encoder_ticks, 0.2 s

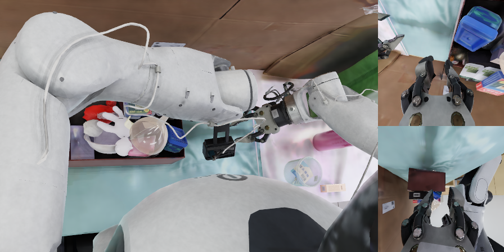R joints -38 -18 7 -87 85 56 33, 252 -273 126, -23 64 -73, -96 -27 7, 35. L joints 7 -97 18 -79 93 -57 -14, 303 -152 169, 8 -21 -97, -10 97 -22, 24. Camera 127 209 972, 15 -38 -91, -7 -92 37
1616,1838,2122,1056,3020,2687,2428,35,2126,940,2254,1150,3102,1403,1886,24

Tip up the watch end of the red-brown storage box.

1580,1851,2143,984,3155,2647,2237,34,2047,845,2341,1172,2969,1396,1795,24
